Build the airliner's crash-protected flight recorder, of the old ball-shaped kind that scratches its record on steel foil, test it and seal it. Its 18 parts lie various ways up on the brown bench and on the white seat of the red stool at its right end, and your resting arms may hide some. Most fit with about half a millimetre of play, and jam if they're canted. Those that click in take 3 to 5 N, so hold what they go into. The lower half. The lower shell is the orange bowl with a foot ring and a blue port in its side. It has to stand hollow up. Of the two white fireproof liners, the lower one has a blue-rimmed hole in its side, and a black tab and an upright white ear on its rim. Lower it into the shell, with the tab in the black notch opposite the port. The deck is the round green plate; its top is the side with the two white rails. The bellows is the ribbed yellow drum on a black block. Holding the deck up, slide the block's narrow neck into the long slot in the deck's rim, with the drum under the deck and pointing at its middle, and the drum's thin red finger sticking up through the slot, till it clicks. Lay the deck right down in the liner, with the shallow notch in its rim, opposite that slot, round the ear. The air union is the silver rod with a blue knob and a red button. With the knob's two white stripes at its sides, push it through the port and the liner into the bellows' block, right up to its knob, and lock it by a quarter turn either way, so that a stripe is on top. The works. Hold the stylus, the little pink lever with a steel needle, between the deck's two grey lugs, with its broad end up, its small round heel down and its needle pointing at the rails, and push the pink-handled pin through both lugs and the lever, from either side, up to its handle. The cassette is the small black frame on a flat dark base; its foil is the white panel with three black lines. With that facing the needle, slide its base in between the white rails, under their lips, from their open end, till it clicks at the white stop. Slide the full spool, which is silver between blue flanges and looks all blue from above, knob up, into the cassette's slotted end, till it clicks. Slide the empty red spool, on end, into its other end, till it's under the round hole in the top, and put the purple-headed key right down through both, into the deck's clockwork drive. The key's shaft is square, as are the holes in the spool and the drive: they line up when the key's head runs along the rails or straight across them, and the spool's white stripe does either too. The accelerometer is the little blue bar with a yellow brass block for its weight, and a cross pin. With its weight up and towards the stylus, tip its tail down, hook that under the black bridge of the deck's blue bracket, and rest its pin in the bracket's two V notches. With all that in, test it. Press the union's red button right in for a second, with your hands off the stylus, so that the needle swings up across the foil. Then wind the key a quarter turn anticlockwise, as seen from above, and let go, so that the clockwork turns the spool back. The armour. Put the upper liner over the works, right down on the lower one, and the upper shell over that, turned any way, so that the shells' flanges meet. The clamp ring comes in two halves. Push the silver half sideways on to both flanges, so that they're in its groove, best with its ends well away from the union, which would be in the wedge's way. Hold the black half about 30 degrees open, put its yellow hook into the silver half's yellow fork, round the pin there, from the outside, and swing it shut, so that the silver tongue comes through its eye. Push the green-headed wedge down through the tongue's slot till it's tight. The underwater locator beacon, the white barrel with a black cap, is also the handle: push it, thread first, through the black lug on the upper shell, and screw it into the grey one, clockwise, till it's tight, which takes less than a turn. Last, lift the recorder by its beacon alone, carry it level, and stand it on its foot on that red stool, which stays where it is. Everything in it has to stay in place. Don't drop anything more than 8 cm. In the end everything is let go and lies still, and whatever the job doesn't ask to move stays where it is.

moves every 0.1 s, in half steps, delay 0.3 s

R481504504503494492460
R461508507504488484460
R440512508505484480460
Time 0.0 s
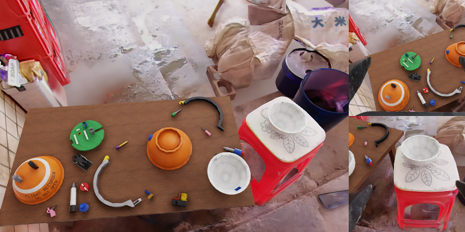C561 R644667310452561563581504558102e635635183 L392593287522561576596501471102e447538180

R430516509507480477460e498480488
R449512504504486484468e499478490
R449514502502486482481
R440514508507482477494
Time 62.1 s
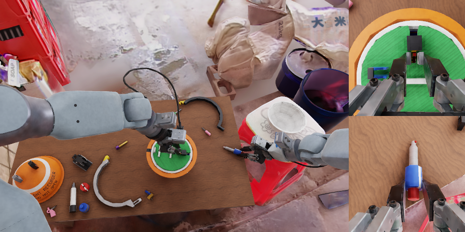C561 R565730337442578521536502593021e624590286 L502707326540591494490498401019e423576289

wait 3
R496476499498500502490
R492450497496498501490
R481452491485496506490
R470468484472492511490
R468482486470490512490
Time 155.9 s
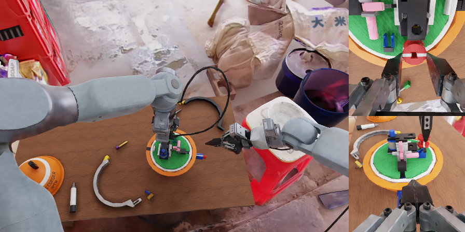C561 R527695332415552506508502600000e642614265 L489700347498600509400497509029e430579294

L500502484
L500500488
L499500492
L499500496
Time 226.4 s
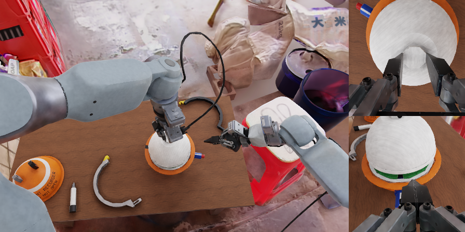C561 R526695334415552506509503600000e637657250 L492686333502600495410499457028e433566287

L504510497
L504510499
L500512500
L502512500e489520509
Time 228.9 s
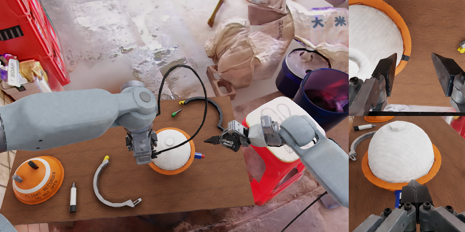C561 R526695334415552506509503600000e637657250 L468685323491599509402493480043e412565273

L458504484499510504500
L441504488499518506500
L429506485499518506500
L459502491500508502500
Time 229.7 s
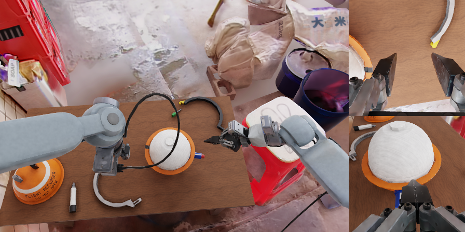C561 R526695334415552506509503600000e637657250 L447687318486598512401486502043e399566261

L455500504496508501500
L439500504494514501500
L427502507494514503500e568414487
L451498502496506503500
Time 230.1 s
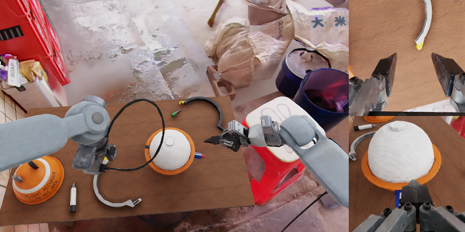C561 R526695334415552506509503600000e637657250 L436688318485598509402483514043e397565256

L435494502495506505500e577428500
L431500505494512501500e576438504
L411496505493512505500
L443496503496504503500
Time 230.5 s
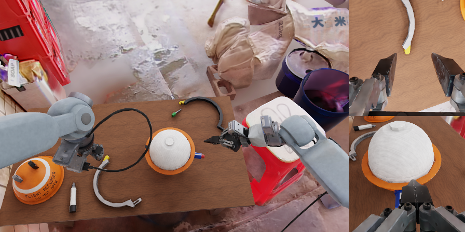C561 R526695334415552506509503600000e637657250 L427690319486599507404485525043e404556255

L451498502496504499500e520488505
L439498504492512497500e514492504
L417498505492510499500
L449498506
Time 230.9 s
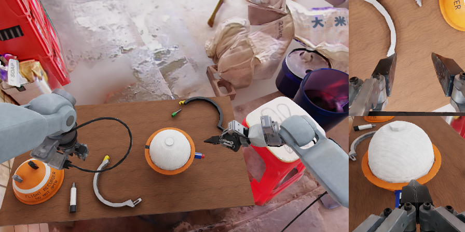C561 R526695334415552506509503600000e637657250 L415690320486599504407485533043e411551255

L454500498498504498500e519492509
L440502494497510496500e529488512
L416500491496508498500
L446500495
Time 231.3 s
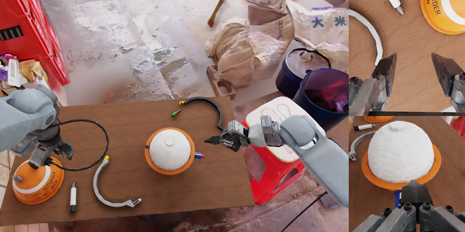C561 R526695334415552506509503600000e637657250 L404690321488599501409489541043e411551255

L453500492501504496500e523492513
L441502486503510492500e521492511
L416502475502506496500
L450500483
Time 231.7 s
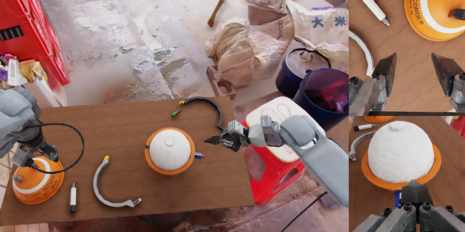C561 R526695334415552506509503600000e637657250 L394690320492600501412493547043e412551256

L456498484505502495500
L444500479509508491500
L428502466509504491500e468508470
L458498480505500495500e488502486
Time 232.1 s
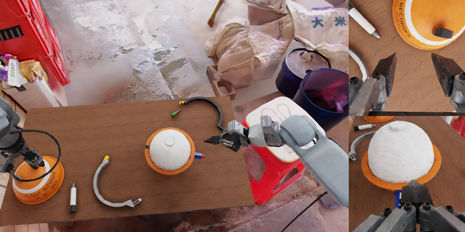C561 R526695334415552506509503600000e637657250 L382691316496600504414495551043e411551255

L458498480504500497500
L458498480507504493500
L451500476507502493500
L460498485507502495500
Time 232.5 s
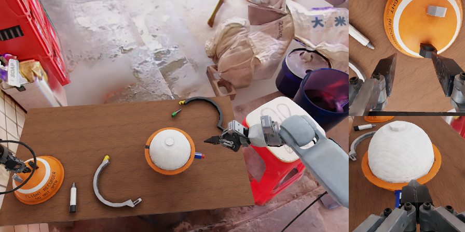C561 R526695334415552506509503600000e637657250 L373692311501600508416497554043e406553250

L473498490
L479498491504500499500e497502496
L481498491
L479498489502500498500
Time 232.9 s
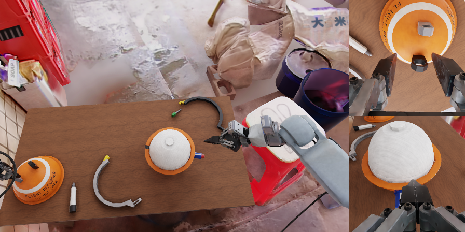C561 R526695334415552506509503600000e637657250 L365692307506599512417498555043e401555246

L485496494
L485498494502500498500
L486498496
L485498494502500498500
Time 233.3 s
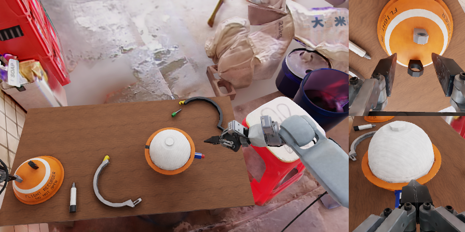C561 R526695334415552506509503600000e637657250 L362692305507599514417498556043e400555245

L488496496
L492498497
L496498501
hold
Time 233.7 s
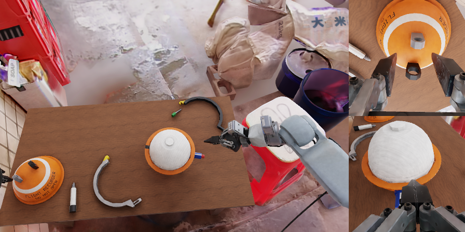C561 R526695334415552506509503600000e637657250 L360692304509599515418499557043e399556244

hold
hold
hold
L498520504502508500492
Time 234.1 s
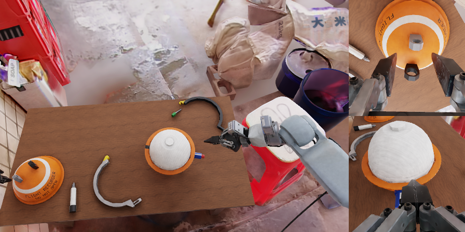C561 R526695334415552506509503600000e637657250 L360692304509599515418499557043e398557244

L499538508502514500492
L501538506500512500494
L499530508500508500500
L499526508
L499524504
L501518504500504500500
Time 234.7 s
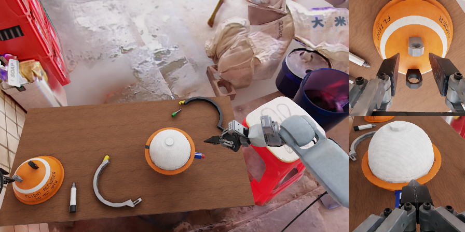C561 R526695334415552506509503600000e637657250 L360699306510598515423498563036e395560246

L500512502e502504514
L500510502e504504515
L498512500
L500514502
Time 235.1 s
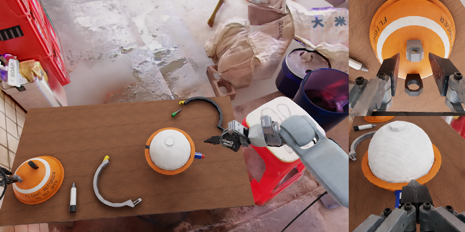C561 R526695334415552506509503600000e637657250 L360702307511598515424498565036e394563247

L501514504
L502512502
L502506502
hold
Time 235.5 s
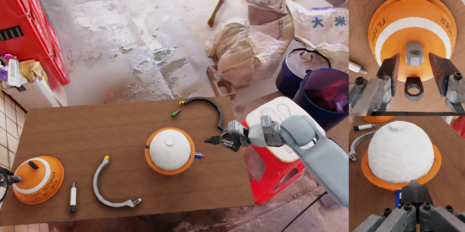C561 R526695334415552506509503600000e637657250 L360705307510598515424498565036e394564249

L500502502500498500463
L500502500500498500463
L500502500500500500476
L500500500500500500479
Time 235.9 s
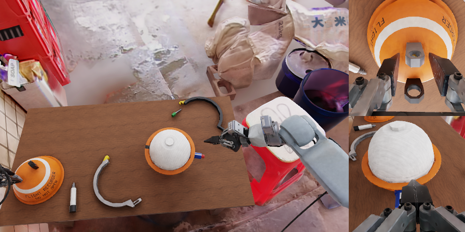C561 R526695334415552506509503600000e637657250 L360705307510598515424498565024e394564249

L500500500500500500479
L500500500500500500478
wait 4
L504474501
L508446503
L527418512500506502490
L544406516502510502490
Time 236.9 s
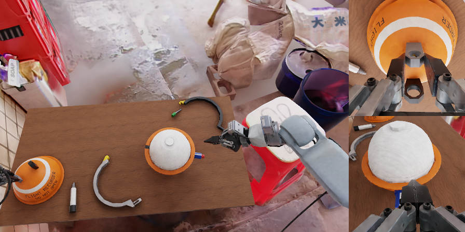C561 R526695334415552506509503600000e637657250 L360704306510598514424499565022e396562249

L560404518502512500490
L565406514500510500490e574436491
L568404517500512500490e580440492
L567406515500514502490
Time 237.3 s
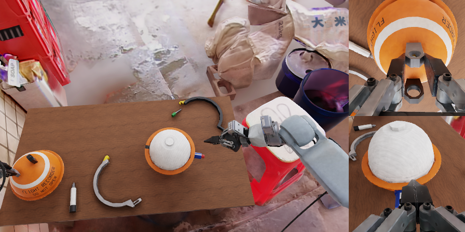C561 R526695334415552506509503600000e637657250 L368687309510599514428498569022e405552246

L570408519500514500490
L574410522500514500490
L568432521502514500490
L564452518502514500490e548476488
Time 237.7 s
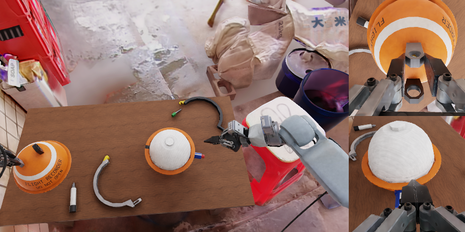C561 R526695334415552506509503600000e637657250 L383668312511599512434499575022e418542243

L565462512500514500490e543480491
L541474509500510500490
L545484512502512500490
L559488514500516500490
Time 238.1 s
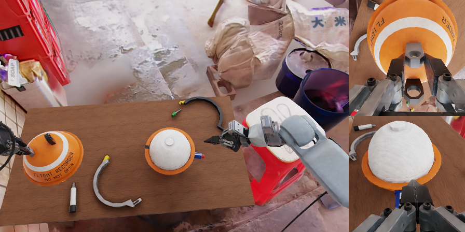C561 R526695334415552506509503600000e637657250 L397658315512599511442498582022e427536240

L574486518500520500490
L547490510500514500490e498498486
L547494510500514500490e492500487
L560494516500516500490
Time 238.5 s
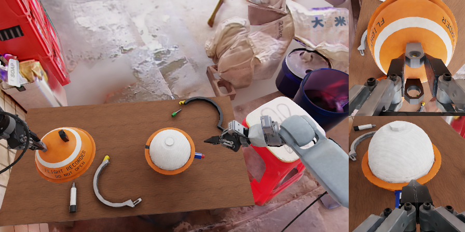C561 R526695334415552506509503600000e637657250 L408655318513599509451498587022e432535240

L576494518500520500490
L549498510500514500490
L547500510500514500490e488502496
L558498516500516500490e486504498
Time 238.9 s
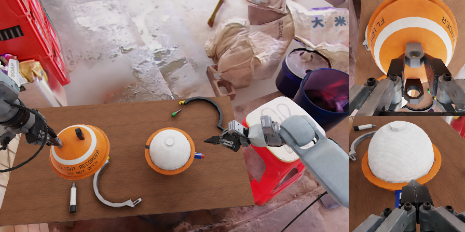C561 R526695334415552506509503600000e637657250 L420655321514599508461498592022e432534240

L576496518502520498490
L547496510500514500490
L547498510500514500490
L560498516500516500490e493506511
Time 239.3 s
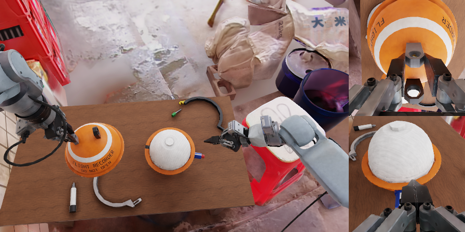C561 R526695334415552506509503600000e637657250 L432655323515599506471498596022e433535241

L572498519500520500490e490508515
L549496512500514498490
L547498512500512500490
L558500516500514500490
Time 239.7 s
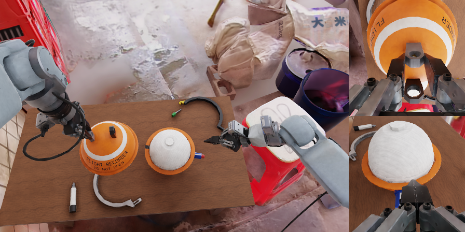C561 R526695334415552506509503600000e637657250 L444655326516599504482499598022e434535243

L572500517500518500490e497508524
L547498514502512500490e480512514
L551500515502512498490
L560504516500514498490
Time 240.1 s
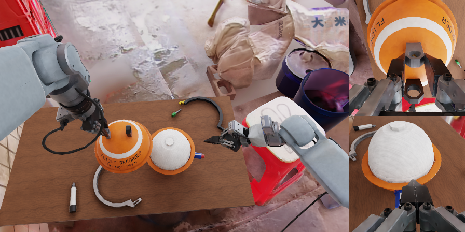C561 R526695334415552506509503600000e637657250 L455656328516599502492499600022e435536247

L572506517500516498490
L545502514500510500490e491512523
L545504514500508500490e487516525
L560508516500510498490
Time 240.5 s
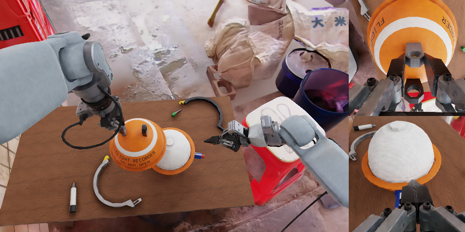C561 R526695334415552506509503600000e637657250 L467657330517599501501499600022e435538252

L574510518502514498490
L547504514502510500490
L541514511500508500490e490520533
L551528515500508498490e488530545
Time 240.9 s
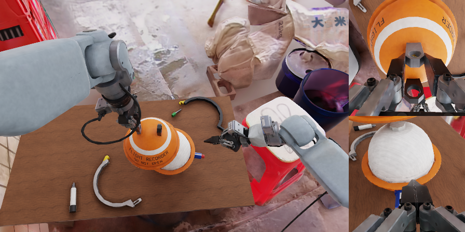C561 R526695334415552506509503600000e637657250 L479659333517598500509499600022e436541259

L555530511501510496490
L531534508500506500490
L513538508e484526530
L506536503e472528529
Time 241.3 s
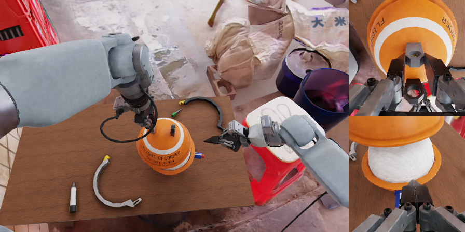C561 R526695334415552506509503600000e637657250 L488664335518598499515499599022e436545266

L510524499
L506518499
L500516500
L498516500e474520513
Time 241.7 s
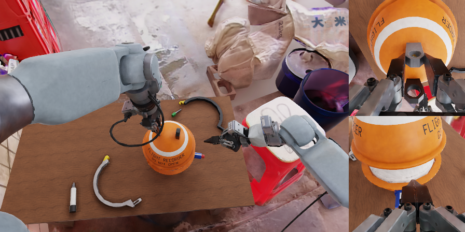C561 R526695334415552506509503600000e637657250 L490671336518598498515499599022e435549271

L498514500e470522512
L504510499
L504508501
L500510502
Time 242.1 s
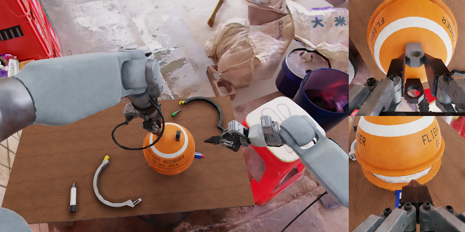C561 R526695334415552506509503600000e637657250 L490675336518598498515499599022e433552273

L500508502e483514508
Le483512504
hold
L502496500
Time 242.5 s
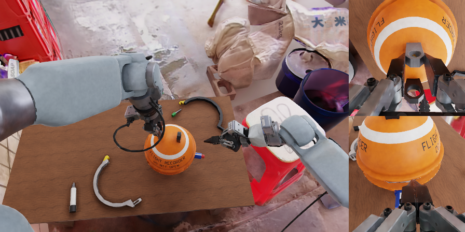C561 R526695334415552506509503600000e637657250 L490678336517598499515498599022e431554275

L500496500
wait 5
L498508500
L498516500
L498516500
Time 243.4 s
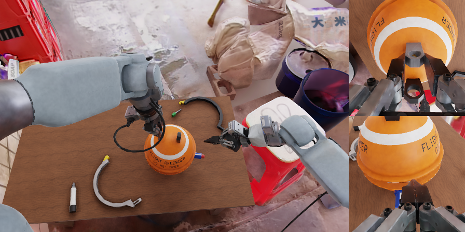C561 R526695334415552506509503600000e637657250 L490677336518598499515498599022e429555276

L498516500
L498516502e485518510
L498514500e483518510
L504512499
L502512498
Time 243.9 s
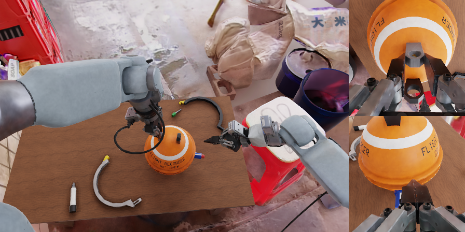C561 R526695334415552506509503600000e637657250 L490680336517598499516498599022e429556277

L500514500
L500514500
L500512500
L498508500e491508505
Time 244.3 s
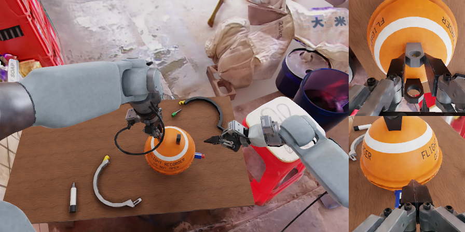C561 R526695334415552506509503600000e637657250 L490682336518598499515498599022e427559278

L498504500e492508503
hold
hold
hold
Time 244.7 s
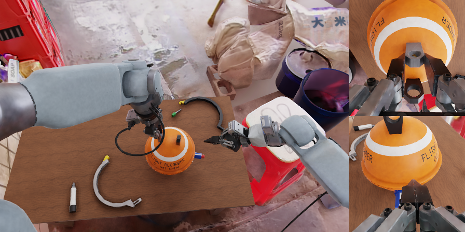C561 R526695334415552506509503600000e637657250 L490683336518598499515498599022e427560279

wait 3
R503502508506496497530 L500500500500500500518
R506504515515490492530 L500500500500500500518
R507504523522486489523 L500500500500500500515
R506506529526482487506 L500498502500500500505
R508506531528482487500 L494472501
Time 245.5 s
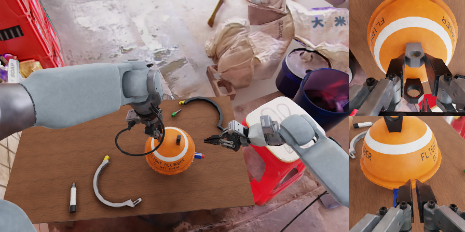C561 R527696335416555506506497600023e636657251 L490683336518598499516499599034e426560279

R510506534528482487500 L488446500500496500500
R510508532528480485500 L466446498504482502491
R508508533528480485500 L447462489503468504491
R508506531526480487500 L436486478499464504494
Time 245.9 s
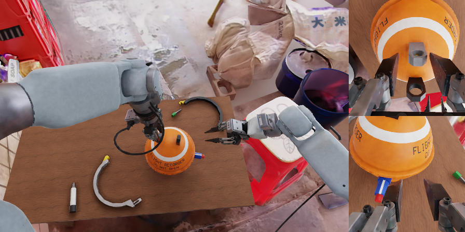C561 R529697341421561507491477597029e634657257 L489679336518598498515499599038e424558276

R508506531526480487500 L439498476499464504500
R510508534526480485500 L441506474499462504500e501466458
R508508531526480485500 L445508473499462504500e518458458
R508506531526478487500 L439512474501462508500
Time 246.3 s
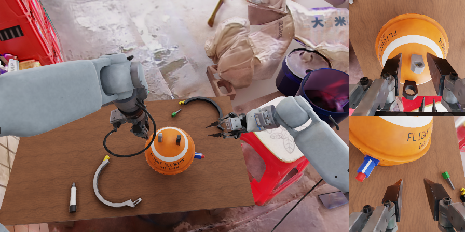C561 R531699348427568509473460588029e632657263 L476674334514599503489498599031e419554267

R508506531524476487500 L447514473501462506500
R510508534524478485500 L459518471499464504500e524470473
R510508532524478485500 L463522471500464502500e545462478
R508508529522476485500 L459524473501462506500
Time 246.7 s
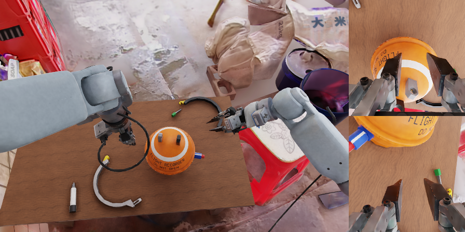C561 R533701354433573510455448572029e629657268 L464677329510599507461497592031e420549261

R508506531522476485500 L468528470501462504500
R508506533522476487500e490480531 L478530467502464502500e545478496
R510508532520474486500e492476531 L480532467500462502500e559474499
R512510532520474484500 L474532470501462506500
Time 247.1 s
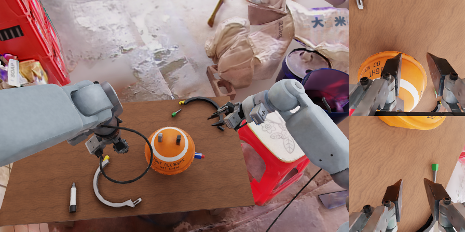C561 R535703361440579513437443553029e625656274 L457682324506599511437495577031e424545258

R510508534522474485500 L478534469502462502500
R508506531520474484500 L482536465502464502500
R508506531518474486500 L482538465502464502500
R524510531518474482500e512254566 L486538464502464500500
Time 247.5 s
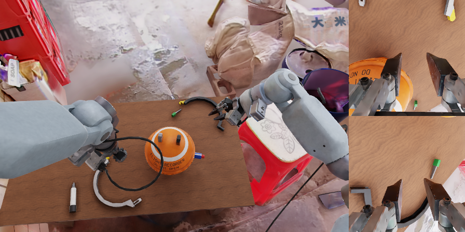C561 R537705367446583514422444530029e623648281 L453689319501599514417494556031e430542258

R546518536521470477500e475240567 L485538464502462500500e480516516
R561518542524466473500e443256565 L485538464502462502500e472522517
R571518547526464469500e422292558 L490538466502464500500
R578512552526462467500e415336548 L488534466502464498500
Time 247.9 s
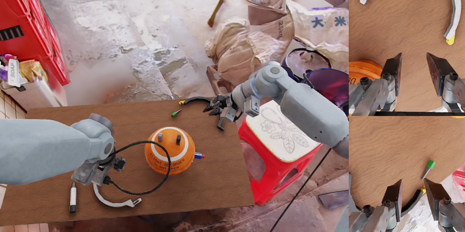C561 R532706371447584514417446511029e621626291 L448696313496599516405491530031e431544261

R574506554524464469500e425394535 L482532467502464498500
R549506545519472476500 L476530467504462499500e468522510
R522512531514472482500 L472528468504462499500e465522508
R510510530512470483500e451482522 L470524466504462499500
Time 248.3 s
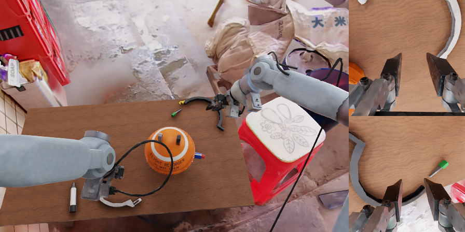C561 R540708380458589516410461480029e610600300 L444703306492598518400492503031e426547264

R510508532512470483500e445480523 L466522469506462499500
R518506535514472484500 L464520467506464499500
R518508535512472483500 L462518467506464499500
R508506519507484491500e458486513 L477510479502478498500
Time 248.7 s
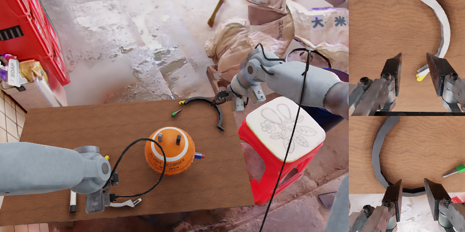C561 R542710386465592517413476456029e600595304 L438708301488597520404493474031e421551265

R506506517505484493500e454482512 L478508481502482498500
R516506518508480487500 L476508485504478499500
R513504524507482489500 L476508481502478498500
R505502511503490494500 L487504490502488500500
